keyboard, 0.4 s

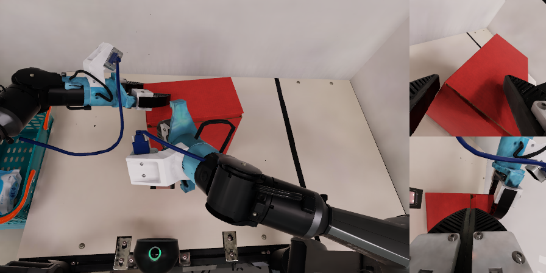R -36 438 241, -42 63 65, -16 -76 63, 0. L -70 478 369, 84 41 36, 54 -52 -66, 90. Camera 711, 9 88 47, 99 -10 0

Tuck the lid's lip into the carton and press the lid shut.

L> f2 x1
